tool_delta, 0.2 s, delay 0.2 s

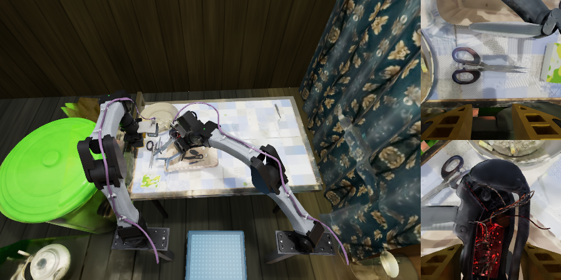R -132 833 530, -48 80 35, 65 5 76, 50. L -299 797 515, 20 98 -1, 6 -2 -100, 34. Camera 926, -1 84 54, 100 1 0

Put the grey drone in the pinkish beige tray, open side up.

R494501507500500500458 L500500500500500500501
